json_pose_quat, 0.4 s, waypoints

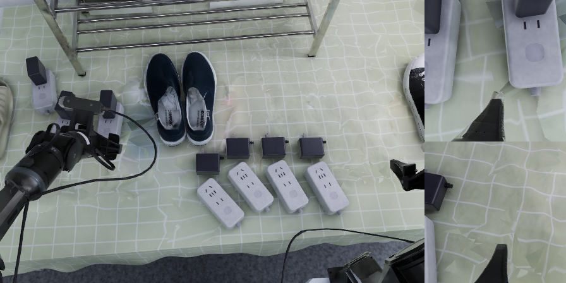R 226 -441 131, 66 12 -74, 18 -98 0, 73. L 339 232 91, 46 -4 -89, -23 -97 -7, 74. Camera -3 -6 854, 39 -2 -92, -7 -100 0
{"right": {"position": [0.226, -0.441, 0.131], "rotation": [0.035, -0.930, -0.085, -0.356], "gripper": 0.073}, "left": {"position": [0.339, 0.232, 0.091], "rotation": [0.009, -0.964, 0.121, -0.235], "gripper": 0.074}}

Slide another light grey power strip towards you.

{"right": {"position": [0.226, -0.440, 0.131], "gripper": 0.074}, "left": {"position": [0.343, 0.234, 0.072], "rotation": [-0.013, -0.973, 0.052, -0.225]}}
